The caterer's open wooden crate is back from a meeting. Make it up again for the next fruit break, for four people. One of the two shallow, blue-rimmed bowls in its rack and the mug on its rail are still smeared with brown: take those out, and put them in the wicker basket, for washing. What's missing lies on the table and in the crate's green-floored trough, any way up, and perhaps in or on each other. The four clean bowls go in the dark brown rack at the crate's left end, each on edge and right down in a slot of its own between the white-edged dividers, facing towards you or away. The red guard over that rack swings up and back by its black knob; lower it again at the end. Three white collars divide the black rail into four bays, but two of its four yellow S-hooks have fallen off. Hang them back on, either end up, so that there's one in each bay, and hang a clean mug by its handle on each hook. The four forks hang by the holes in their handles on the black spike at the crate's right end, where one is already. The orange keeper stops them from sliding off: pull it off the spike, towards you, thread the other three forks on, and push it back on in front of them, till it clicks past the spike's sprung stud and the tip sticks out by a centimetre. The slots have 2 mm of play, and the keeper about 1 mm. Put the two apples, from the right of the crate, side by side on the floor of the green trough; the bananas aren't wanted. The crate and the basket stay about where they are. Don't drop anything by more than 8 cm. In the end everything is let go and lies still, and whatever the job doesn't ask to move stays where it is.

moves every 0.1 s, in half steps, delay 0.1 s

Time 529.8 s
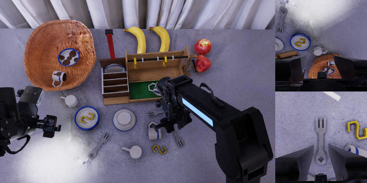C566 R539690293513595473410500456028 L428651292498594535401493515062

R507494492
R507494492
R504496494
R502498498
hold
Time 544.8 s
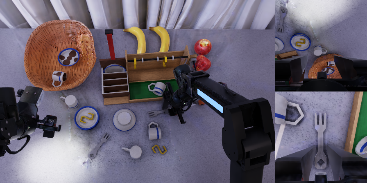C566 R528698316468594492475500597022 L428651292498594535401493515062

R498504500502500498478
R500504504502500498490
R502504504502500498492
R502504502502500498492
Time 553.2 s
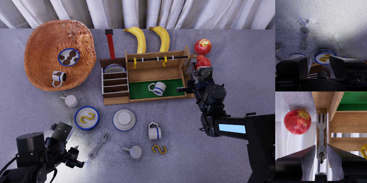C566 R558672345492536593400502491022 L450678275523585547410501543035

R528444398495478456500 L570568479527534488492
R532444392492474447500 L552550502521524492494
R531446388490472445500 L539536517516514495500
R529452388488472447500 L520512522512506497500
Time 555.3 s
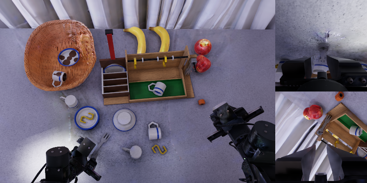C566 R569651307489548587424552461022 L463696275538578550419501559026

L506516525506496500500
L506516521
L503508514
L497502508
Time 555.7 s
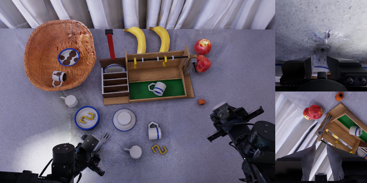C566 R569651307489549587424552461022 L465698279538576552419501558026

L496504502
L496504502
L496502502
L494504500
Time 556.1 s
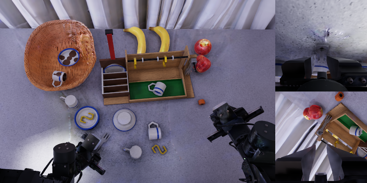C566 R569651307489549587424552461022 L465698279538576553418500558026

L494504500
L496502500
L496502498
L496502498
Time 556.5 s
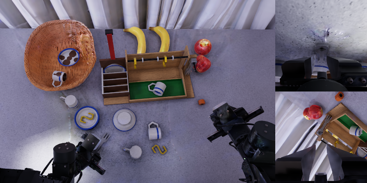C566 R569651307489549587424552461022 L465698279538576553418500558026

L496502500
L496502500
L496502498
L498504500498500502474
L498504500498500502474
L498504498498500502487
L498504496498500502492
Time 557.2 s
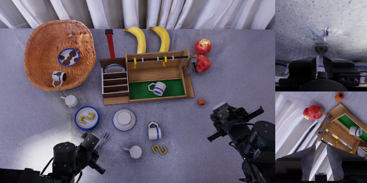C566 R569651307489549587424552461022 L465698280537576553418500558009

L498504496498500502492
L498504496498500502492
L498504498
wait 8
R478510500504492502500 L500478498
R458520501508484503500 L500452500
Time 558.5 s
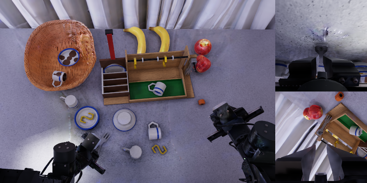C566 R568652307488548587424552461022 L464697279535578552418499557009

R424534502514470505500 L515430507495500490492
R405536505519460508500 L535420517492502479492
R389538504525454508500 L564436529477496464492
R385534505529452510500 L587454539462492451492
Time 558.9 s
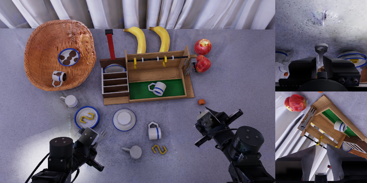C566 R552662306467542584433552447022 L466686282537580547416507554009

R389530510529456510500 L602460550450484444492
R395524514527460510500 L608458552442480441492
R420512522521472508500 L610456555436478445492
R444504528516484505500 L610456553432476449492
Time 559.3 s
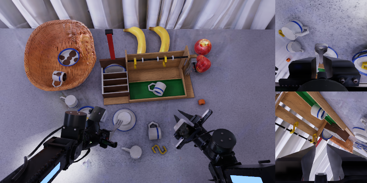C566 R532670308444530577444555438022 L483681292555579525418547532009

R472498520510494503500 L610454551427474452492
R489500507 L609454548423474456492
L606454550421474462492
L604452550418474466492
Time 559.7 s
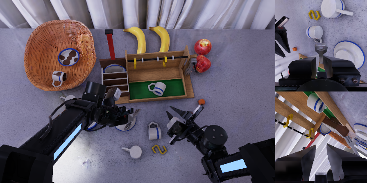C566 R529669311441526577446557439022 L502675304569572502428569491009

L603452546418474470492
L597454542418476474492
L578462530433480479492
L559468521447486484492
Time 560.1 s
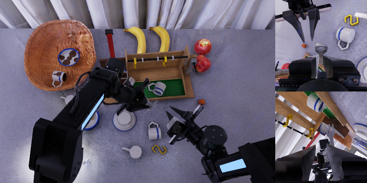C566 R529670311441526576446557439022 L518670313578560482441562449009

L533474511471492488492
L518480503487498489492
L512484501495500490492
L512484503499500488492
